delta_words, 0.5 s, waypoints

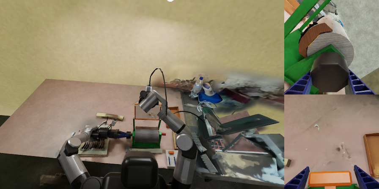R 67 751 652, 2 73 68, 100 0 -2, 73. L -85 972 498, 100 0 -1, -1 -74 -67, 54. Camera 1077, 2 71 70, 100 -3 0

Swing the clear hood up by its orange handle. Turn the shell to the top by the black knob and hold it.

R left 1 up 19 near 17 tipaway 0 open 2 L right 0 close 24
